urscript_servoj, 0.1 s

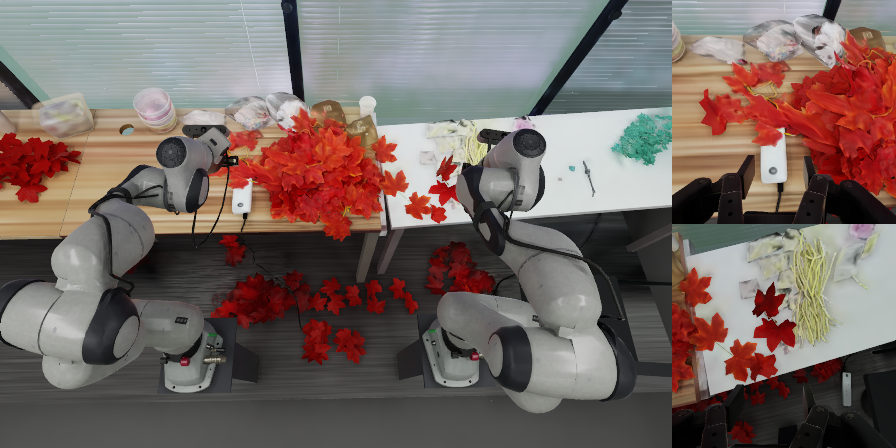R joints -10 -38 3 -154 -2 135 5, 423 -478 334, 32 -10 -94, -21 -98 3, 60. L joints -4 -24 -11 -153 -5 159 -10, 500 301 308, 50 -9 -86, -5 -100 8, 51. Camera -175 -14 1323, 41 -3 -91, -2 -100 2
servoj([-0.1681, -0.6667, 0.0526, -2.6957, -0.0284, 2.3550, 0.0937]) # right
rq_move(81) # right
servoj([-0.0632, -0.4102, -0.1971, -2.6722, -0.0836, 2.7803, -0.1735]) # left
rq_move(106) # left

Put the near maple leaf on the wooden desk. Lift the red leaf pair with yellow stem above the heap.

servoj([-0.2071, -0.5676, 0.1060, -2.6278, -0.0622, 2.3634, 0.1764]) # right
servoj([-0.0753, -0.3079, -0.2567, -2.6183, -0.0953, 2.8508, -0.2368]) # left
rq_move(104) # left
